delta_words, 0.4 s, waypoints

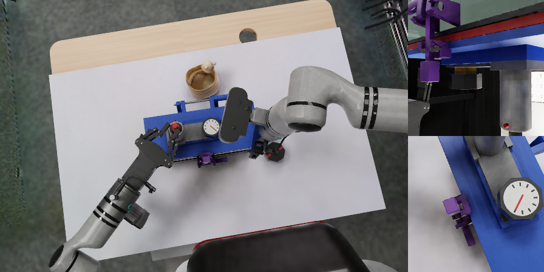R 115 854 152, -10 99 2, 21 0 98, 61. L -70 778 149, 58 -1 81, -81 0 58, 20. Camera 984, 0 98 18, 100 0 0

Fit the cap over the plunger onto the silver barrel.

R right 101 down 48 near 19 tipaway 1 cw 2 tipleft 5 open 1 L left 26 down 11 near 21 tipaway 12 cw 12 tipleft 21 close 1
